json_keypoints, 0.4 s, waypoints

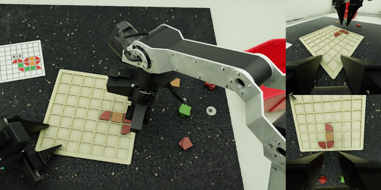R 284 -64 40, -6 6 -100, 96 -26 -8, 35. L 237 132 14, 47 -67 -58, -84 -55 -5, 54. Camera 9 3 691, 44 -11 -89, -5 -99 10
{"right": {"points": [291.3, -71.6, 159.3, 257.4, -57.1, 41.9, 310.0, -71.1, 37.7]}, "left": {"points": [181.0, 211.4, 83.8, 206.6, 111.4, 12.4, 268.1, 151.6, 15.9]}}

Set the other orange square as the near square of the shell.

{"right": {"points": [375.3, -154.3, 164.2, 348.5, -139.3, 45.0, 397.9, -163.5, 43.6]}, "left": {"points": [170.0, 217.3, 71.6, 192.6, 123.7, -8.6, 251.9, 165.1, -7.6]}}
